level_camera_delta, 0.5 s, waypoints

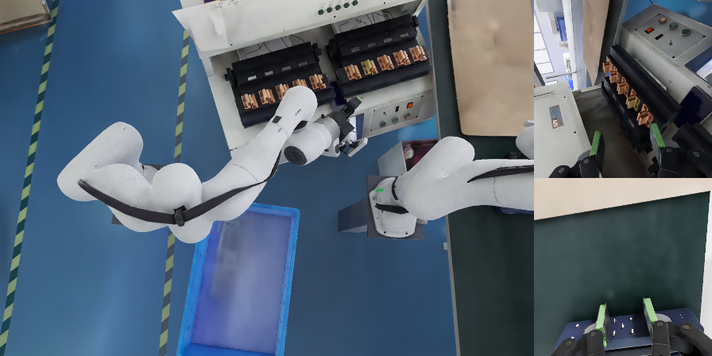R 946 1243 321, -1 100 0, 100 1 -2, 44. L 302 1056 467, 64 44 63, -31 90 -31, 57. Camera 1258, 1 98 20, 100 -1 0

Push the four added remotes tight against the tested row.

R500500470500500499499 L499499500499499500499
